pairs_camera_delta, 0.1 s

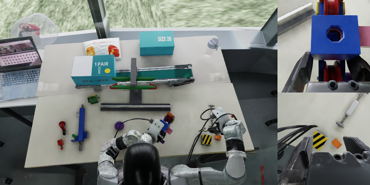R 365 173 952, -14 19 97, 90 -38 20, 51. L 112 192 1005, 52 -15 84, 77 52 -38, 50. Camera 1063, -2 -45 -90

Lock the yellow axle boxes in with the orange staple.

R: position x=+14 y=+10 z=+6 rotation rx=-0.2 ry=+1.5 rz=+11.5 grip=+1 | L: position x=+16 y=+2 z=+6 rotation rx=-0.8 ry=-3.5 rz=+0.0 grip=-42
